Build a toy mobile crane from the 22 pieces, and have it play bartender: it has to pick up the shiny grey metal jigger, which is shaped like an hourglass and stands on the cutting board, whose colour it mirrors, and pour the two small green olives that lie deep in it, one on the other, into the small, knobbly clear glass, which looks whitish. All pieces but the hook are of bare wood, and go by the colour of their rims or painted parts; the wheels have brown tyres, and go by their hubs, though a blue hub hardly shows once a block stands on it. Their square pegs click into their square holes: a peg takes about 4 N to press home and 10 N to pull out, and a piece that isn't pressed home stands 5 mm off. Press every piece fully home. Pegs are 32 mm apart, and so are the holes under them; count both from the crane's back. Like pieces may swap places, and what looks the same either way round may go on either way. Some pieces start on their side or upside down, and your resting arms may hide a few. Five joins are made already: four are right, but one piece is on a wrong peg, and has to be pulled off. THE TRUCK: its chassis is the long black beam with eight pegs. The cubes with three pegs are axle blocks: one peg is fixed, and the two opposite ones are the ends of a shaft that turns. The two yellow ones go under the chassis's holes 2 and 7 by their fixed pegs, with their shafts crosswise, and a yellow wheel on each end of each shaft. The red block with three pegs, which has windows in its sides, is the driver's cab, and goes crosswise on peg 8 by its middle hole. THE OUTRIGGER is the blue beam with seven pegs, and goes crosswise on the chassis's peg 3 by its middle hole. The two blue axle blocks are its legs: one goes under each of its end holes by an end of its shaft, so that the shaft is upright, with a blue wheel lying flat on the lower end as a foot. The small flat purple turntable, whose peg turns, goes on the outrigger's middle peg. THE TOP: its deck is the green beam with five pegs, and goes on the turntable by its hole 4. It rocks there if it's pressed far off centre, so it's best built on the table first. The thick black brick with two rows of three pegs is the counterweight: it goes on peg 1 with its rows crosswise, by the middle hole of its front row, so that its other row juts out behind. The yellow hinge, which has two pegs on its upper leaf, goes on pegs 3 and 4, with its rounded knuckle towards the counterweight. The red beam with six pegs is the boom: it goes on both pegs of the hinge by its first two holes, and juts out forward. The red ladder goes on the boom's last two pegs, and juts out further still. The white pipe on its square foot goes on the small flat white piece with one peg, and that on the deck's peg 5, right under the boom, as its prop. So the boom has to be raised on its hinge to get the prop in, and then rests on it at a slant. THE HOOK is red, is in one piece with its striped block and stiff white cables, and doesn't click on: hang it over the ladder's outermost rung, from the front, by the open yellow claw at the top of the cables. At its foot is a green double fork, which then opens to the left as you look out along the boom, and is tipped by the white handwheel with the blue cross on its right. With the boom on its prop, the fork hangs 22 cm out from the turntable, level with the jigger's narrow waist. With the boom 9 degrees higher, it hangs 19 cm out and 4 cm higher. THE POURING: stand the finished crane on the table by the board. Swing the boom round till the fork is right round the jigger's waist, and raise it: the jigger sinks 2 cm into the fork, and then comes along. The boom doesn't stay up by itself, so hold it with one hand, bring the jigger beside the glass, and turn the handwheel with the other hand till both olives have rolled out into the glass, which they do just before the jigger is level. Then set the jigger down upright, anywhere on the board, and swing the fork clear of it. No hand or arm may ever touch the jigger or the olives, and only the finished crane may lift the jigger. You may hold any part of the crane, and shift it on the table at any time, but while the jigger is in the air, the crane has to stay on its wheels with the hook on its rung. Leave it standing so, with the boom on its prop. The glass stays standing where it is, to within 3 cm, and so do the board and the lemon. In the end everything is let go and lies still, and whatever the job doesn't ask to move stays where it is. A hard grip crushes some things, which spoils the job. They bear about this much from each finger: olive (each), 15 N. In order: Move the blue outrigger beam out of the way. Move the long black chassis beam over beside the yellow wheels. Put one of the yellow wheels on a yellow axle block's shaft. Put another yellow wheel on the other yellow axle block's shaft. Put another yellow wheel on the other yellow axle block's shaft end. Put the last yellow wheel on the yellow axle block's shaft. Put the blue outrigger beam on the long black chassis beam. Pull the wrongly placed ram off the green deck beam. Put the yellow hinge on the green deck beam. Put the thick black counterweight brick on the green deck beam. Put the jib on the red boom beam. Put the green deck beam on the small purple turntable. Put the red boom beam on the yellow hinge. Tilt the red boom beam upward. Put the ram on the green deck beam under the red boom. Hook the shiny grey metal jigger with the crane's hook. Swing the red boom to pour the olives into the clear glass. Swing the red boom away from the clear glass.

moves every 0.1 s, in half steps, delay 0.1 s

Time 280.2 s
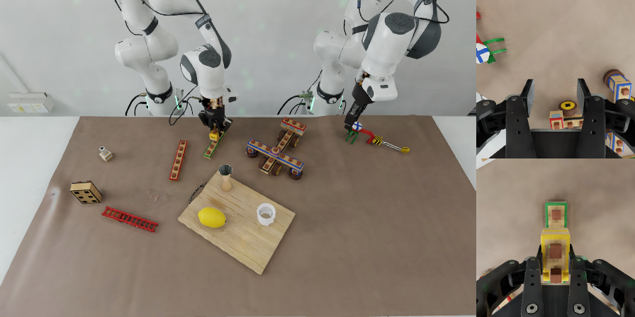C554 R484716435499600502592502460032e420586512 L600675409501600501436501423049e634590523

hold
hold
hold
hold
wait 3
